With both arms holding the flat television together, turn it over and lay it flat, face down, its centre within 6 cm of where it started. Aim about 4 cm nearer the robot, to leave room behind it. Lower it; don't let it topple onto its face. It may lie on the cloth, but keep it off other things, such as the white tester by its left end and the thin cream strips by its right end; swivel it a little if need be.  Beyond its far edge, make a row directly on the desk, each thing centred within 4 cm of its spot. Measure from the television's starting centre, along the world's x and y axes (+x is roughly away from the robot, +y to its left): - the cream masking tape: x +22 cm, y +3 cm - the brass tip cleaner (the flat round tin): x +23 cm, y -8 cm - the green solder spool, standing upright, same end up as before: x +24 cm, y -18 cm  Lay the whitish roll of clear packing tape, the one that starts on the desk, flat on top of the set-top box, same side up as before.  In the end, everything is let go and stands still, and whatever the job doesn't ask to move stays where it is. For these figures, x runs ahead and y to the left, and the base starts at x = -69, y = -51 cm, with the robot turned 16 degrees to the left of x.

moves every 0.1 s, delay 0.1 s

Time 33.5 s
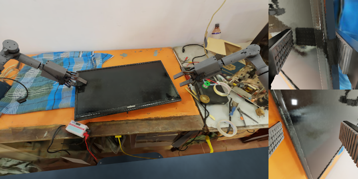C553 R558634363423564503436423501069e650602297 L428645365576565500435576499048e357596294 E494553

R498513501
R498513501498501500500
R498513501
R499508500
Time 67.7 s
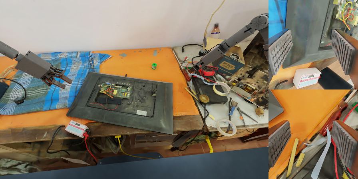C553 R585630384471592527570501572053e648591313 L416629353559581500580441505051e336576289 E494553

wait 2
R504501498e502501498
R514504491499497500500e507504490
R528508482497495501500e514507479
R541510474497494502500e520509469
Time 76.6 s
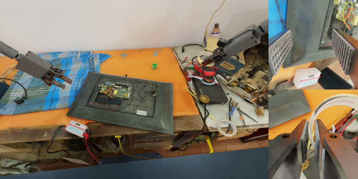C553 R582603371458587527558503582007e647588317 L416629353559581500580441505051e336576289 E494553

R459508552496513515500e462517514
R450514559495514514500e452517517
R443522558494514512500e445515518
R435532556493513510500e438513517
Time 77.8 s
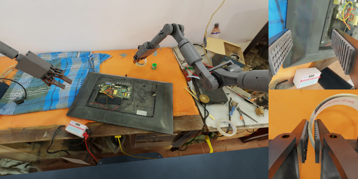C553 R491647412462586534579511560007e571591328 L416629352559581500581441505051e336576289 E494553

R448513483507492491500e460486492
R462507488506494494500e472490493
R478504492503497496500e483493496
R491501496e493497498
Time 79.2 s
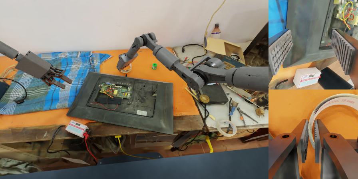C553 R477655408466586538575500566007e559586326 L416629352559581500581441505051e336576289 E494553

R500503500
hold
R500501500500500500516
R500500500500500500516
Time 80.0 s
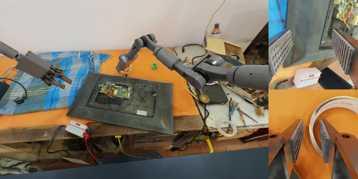C553 R477655408466586538575500566021e560586327 L416629352559581500581441505051e336576289 E494553

hold
R500498500
R500496500
R500491500
R500487500
R500485501
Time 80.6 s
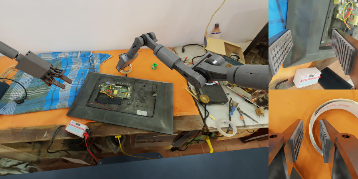C553 R477652408466586538575500566021e561585328 L416629352559581500581441505051e336576289 E494553

R500491501e505493507
R499491501e506492507
R500487501
R501486500
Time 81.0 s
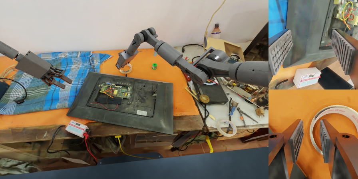C553 R477647408466586538575500566021e562582330 L416629352559581500581441505051e336576289 E494553

R500487500
R499493501
R500498500
hold
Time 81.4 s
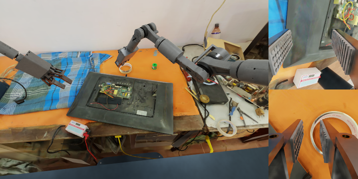C553 R477644408466586538575500566021e563582331 L416629353559581500581441505051e336576289 E494553

hold
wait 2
R504500501e503501501
R518502503498499501500e514506503
R537505505496498501500e529512504
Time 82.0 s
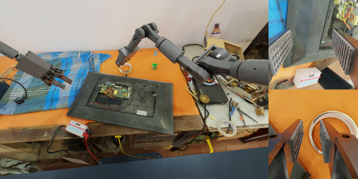C553 R480644408465586536574502567021e567583332 L416629352559581500581441505051e336576289 E494553

R557506507496497501500e545517505
R571504505496495502500e558521502
R587502501497492501500e570522498
R597498493499489500500e578520492
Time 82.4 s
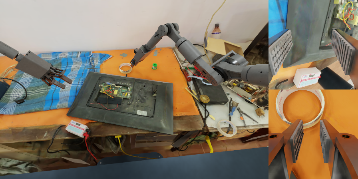C553 R514645408460588527566508575021e594591331 L416629353559581500581441505051e336576289 E494553

R603494481501486498500e585515486
R606490469503482496500e588509479
R601487456504479493500e585501474
R596486444504475490500e583492470
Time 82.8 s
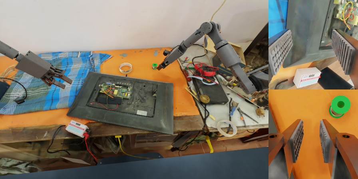C553 R556640392459590518540500592021e628593322 L416629353559581500581441505051e336576289 E494553

R586486435504472488500e574484469
R578487429502471487500e567478469
R567490429500471486500e556474472
R559492434498473486500e545473476
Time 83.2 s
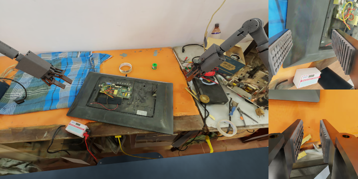C553 R587634361472596504495495600021e653586311 L416629353559581500580441505051e336576289 E494553

R548492442498477488500e535476481
R534495457498483491500e524481485
R521498474498490494500e513488492
R508499491499496498500e505495497
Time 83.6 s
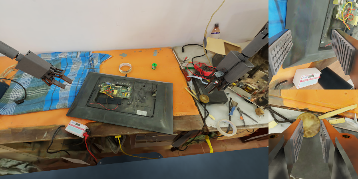C553 R599632346483598496474499596021e663579306 L416629353559581500580441505051e336576289 E494553

R502500499
hold
hold
hold
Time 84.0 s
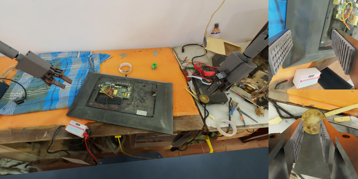C553 R599632345483599496472499596021e664578306 L416629353559581500580441505051e336576289 E494553

R499502500500500500540
R499504500500500500540
R499506500500500500540
R499507501500500500522
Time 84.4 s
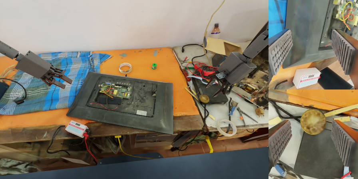C553 R599633346483599496472499596063e664579306 L416629353559581500580441505051e336576289 E494553

R498508501500500500510
R498509500
R498509500
R499508500
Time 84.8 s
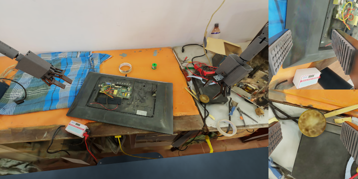C553 R599637346484599496472499596072e663581305 L416629353559581500580441505051e336576289 E494553

R498509500
R498509500
R498511500
R498513500
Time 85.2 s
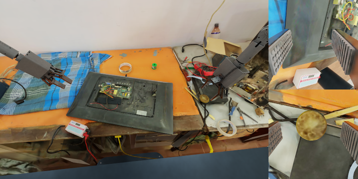C553 R598641346484599496472499596072e663583304 L416629353559581500580441505051e336576289 E494553

R499508499
R499508499
R498512500
R498512500
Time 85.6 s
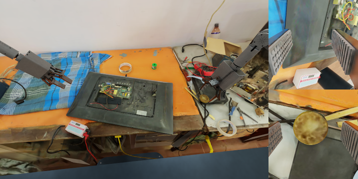C553 R597646346484599496473499596072e662585302 L416629353559581500580441505051e336576289 E494553

R499510499
R499510499
R499508499
R499504500
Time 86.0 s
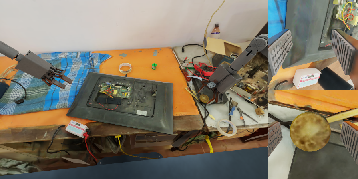C553 R597650346483599496473499596072e661587301 L416629353559581500580441505051e336576289 E494553

R500501500500500501495
R500500500500500501495e503496500
R500500500500500500495
R500500500500500499492
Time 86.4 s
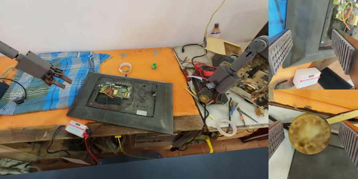C553 R597650346483598496472499596065e662587301 L416629353559581500580441505051e336576289 E494553

R500500500500500500492
R500499501500500500492
R500500500500500500492
R500500499500500500492
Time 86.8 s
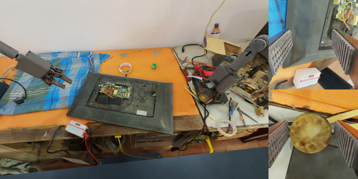C553 R597650347483598497472498596055e662587301 L416629353559581500580441505051e336576289 E494553

R501501499500500500492
R500501499500500500492
R500500499499500500495
R500500499499500500495
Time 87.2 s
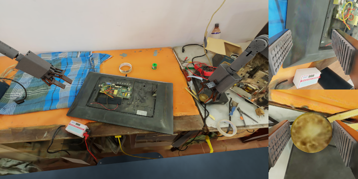C553 R597650347483598497472498596053e662586301 L416629353559581500580441505051e336576289 E494553

R500499500500500500506
R500498500
R500492499
R500487500
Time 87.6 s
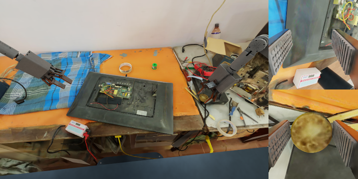C553 R597648346483598495472499596053e662586302 L416629353559581500580441505051e336576289 E494553

R501486501
R500490501
R500490500
R500487500
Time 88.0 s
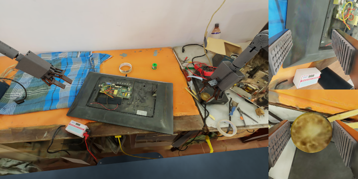C553 R597644346483598496472499596053e663584303 L416629353559581500580441505051e336576289 E494553

R500486501
R500486501
R500486501
R500490501
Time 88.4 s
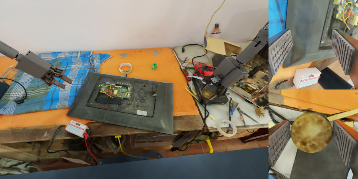C553 R597638346483598496472499596053e663581305 L416629353559581500580441505051e336576289 E494553

R500496501
hold
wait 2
R496499504500503500500e497503502
R483498512501509502500e488510508
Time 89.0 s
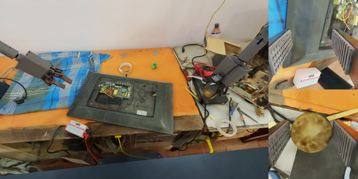C553 R596636346483598496474499596053e661582307 L416629353559581500580441505051e336576289 E494553

R467496523503514505500e477518514
R453493530503518506500e465523520
R445488531503521508500e458522524
R441484530503520509500e455519523
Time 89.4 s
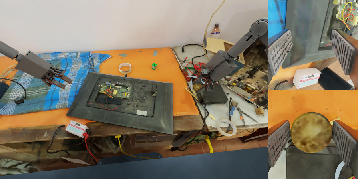C553 R579634358475597506502494600053e649588314 L416629353559581500580441505051e336576289 E494553

R443483525501518508500e454515523
R452484519501514507500e461509519
R469489511501508505500e476505511
R488495503e490501505
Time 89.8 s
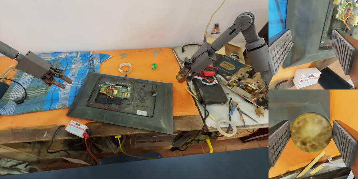C553 R560628366468594514524494597053e635593321 L416629352559581500580441505051e336576289 E494553

R497499501
hold
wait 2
R497500504500501501500e498500501
R488500515500504503500e491502504
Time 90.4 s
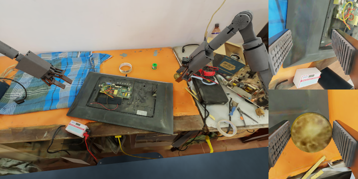C553 R559628367467593514525495597053e632594322 L416629353559581500580441505051e336576289 E494553

R478501530500508506500e482504506
R469503542500512508500e474505508
R463507550500514509500e467505510
R458511554500515509500e461505510
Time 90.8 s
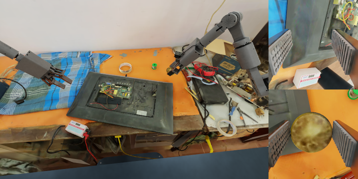C553 R547629385460589521541497591053e622595325 L416629353559581500581441505051e336576289 E494553

R458517553499515508500e457503510
R456522550499514506500e453501510
R455526544499513503500e451498509
R458529534499511501500e453496507
